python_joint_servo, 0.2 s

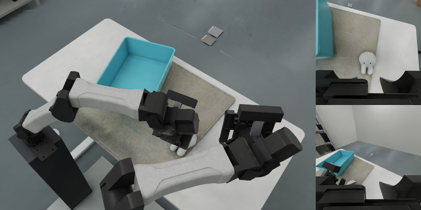R joints -28 91 84 -36 -62 -38, 401 -310 258, 73 61 -32, 64 -77 -1, 73. L joints -58 137 135 -70 -27 -68, 310 -168 102, 53 1 -85, 22 -97 13, 73. Camera -45 -425 932, 41 40 -82, 69 -72 0
right.servo_j([-0.495, 1.580, 1.472, -0.624, -1.080, -0.655])
right.gripper.move(0.073)
left.servo_j([-1.014, 2.390, 2.357, -1.224, -0.469, -1.195])
left.gripper.move(0.073)

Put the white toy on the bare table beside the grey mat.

left.servo_j([-1.015, 2.417, 2.361, -1.253, -0.459, -1.200])
